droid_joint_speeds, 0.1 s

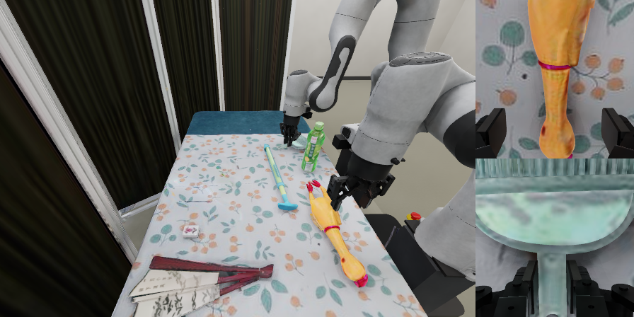R joints -3 7 0 -160 0 167 102, 372 -272 25, 0 0 -100, -50 87 0, 20. L joints -12 -31 14 -168 10 137 29, 319 249 165, 0 0 -100, -99 -15 0, 66. Camera 580 596 550, 4 -81 -59, -100 -5 0

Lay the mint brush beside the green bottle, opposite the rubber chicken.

[0.00, 0.00, 0.00, 0.00, 0.00, 0.00, 0.00, 0.94, 0.00, 0.00, 0.00, 0.00, 0.00, 0.00, 0.00, 0.23]
